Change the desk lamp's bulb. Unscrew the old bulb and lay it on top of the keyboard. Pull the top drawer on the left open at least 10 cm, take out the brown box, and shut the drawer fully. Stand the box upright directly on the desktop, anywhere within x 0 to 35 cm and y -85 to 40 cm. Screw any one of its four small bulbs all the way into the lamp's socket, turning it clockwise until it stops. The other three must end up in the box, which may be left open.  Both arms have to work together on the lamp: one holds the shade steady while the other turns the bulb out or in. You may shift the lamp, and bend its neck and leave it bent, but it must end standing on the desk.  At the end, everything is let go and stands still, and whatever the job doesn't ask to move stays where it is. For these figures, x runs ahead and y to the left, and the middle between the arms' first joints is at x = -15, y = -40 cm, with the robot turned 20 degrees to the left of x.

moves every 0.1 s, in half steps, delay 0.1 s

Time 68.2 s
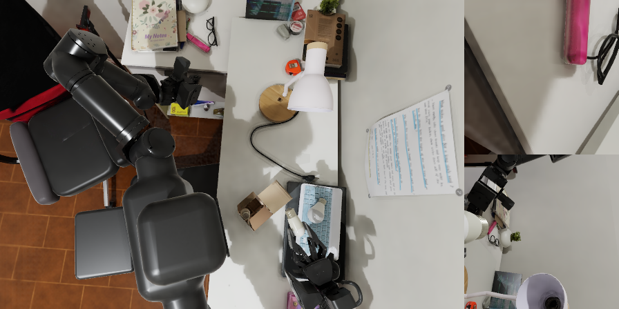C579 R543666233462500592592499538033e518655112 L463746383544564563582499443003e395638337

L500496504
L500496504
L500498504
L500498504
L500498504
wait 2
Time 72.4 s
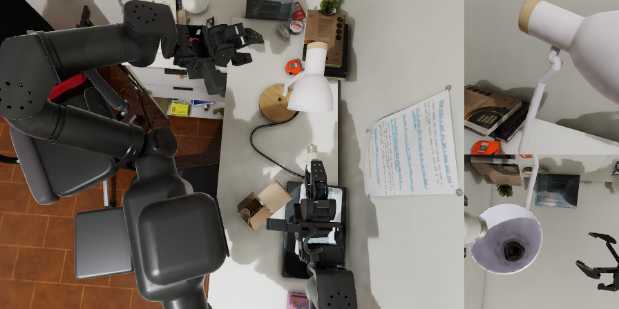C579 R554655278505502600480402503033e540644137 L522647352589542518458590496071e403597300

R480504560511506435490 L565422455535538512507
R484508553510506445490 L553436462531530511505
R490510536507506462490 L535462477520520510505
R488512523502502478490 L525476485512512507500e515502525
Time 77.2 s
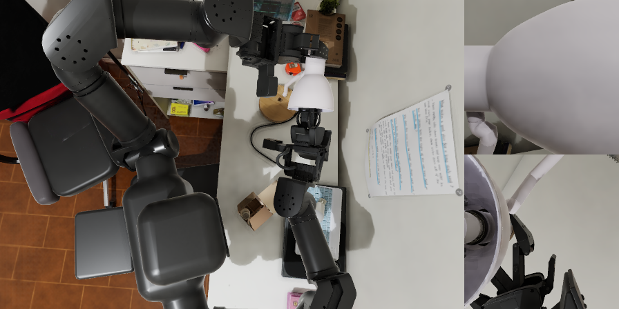C579 R554650323508468594436426480033e551656186 L559645345588548507453583530050e429594322

R498498511
R498498508
R498498508
R498498511
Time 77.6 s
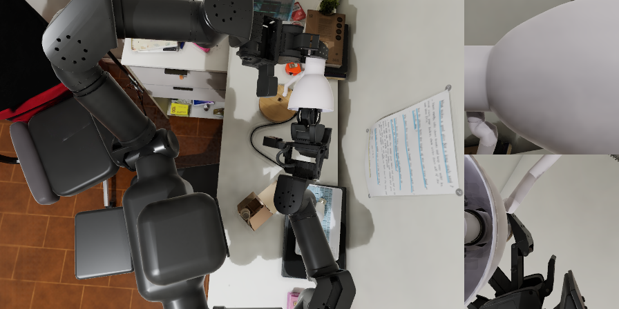C579 R554650324508467594436426479033e551656187 L559645345588548507453583530050e429594322

R498496511
R497498510
R500500500
R500500500 L500500496
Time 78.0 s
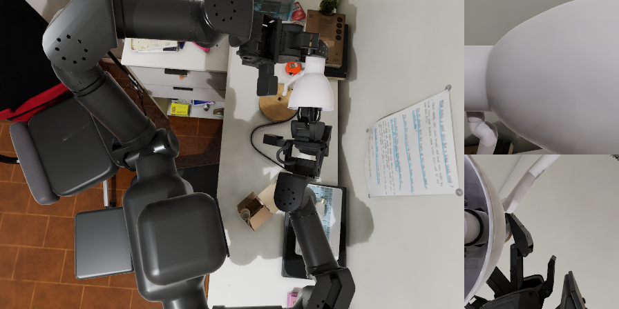C579 R554650326508467594436426479033e550656188 L559645346588547507453583529050e429595322

L500500496
L500500496
L500500496
R500500500503494523490
R499498502503486546490
R499498502505484554490
R499498502506484552490
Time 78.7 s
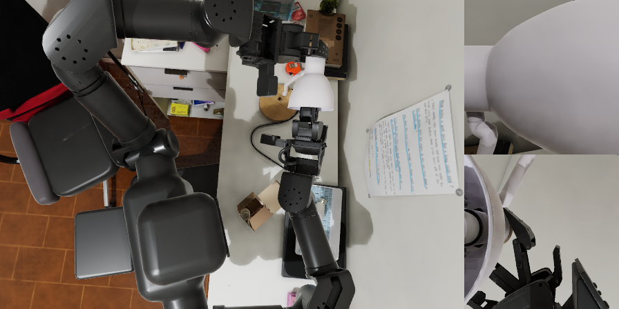C579 R554650326508468594455414475033e550659188 L559645346588548507453583530050e429595322

R499498502506482552490
R499498502505482554490
R500498500505484554490
R498498499505484554490
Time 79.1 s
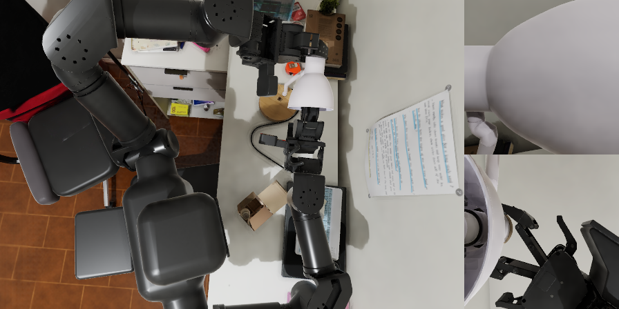C579 R554649326509469594500405468033e550667187 L559645346588548507453583530050e429595322

R498496499506484552490
R499496502506484552490
R501496503505484554490
R499496502505482554490e494522506
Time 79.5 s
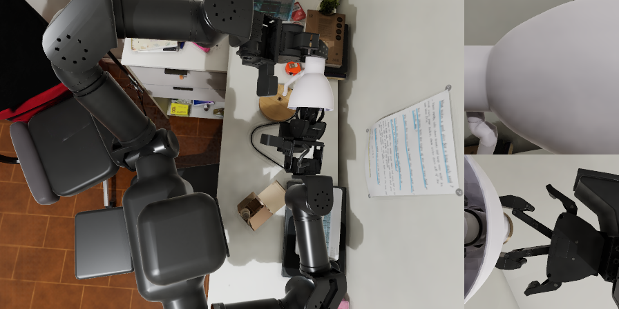C579 R554649326510469595536412468033e549674187 L559645346588548507452583530050e429595322

R499496502506482552490e494520506
R499496502504484551490
R497496501506484552490
R497494501506484552490
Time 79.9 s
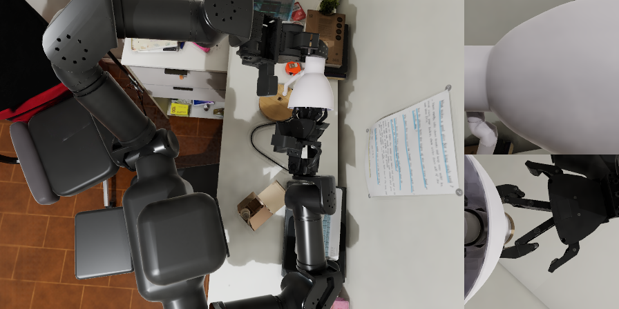C579 R554649326510471595570434472034e547679188 L559645346588548507452583530050e429595322

R500500500500500500490
R500500500500500500490
R500500500499496513490
R498500499500498507490
